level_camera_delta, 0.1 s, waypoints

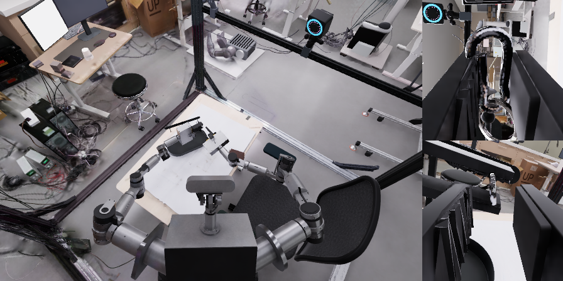R -20 1169 816, -56 8 82, 78 -29 56, 26. L -52 1169 857, 82 0 57, 2 100 -4, 18. Camera 1348, 1 84 53, 100 -1 0

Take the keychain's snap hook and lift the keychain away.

R490497514503499495499 L502499499500500500495
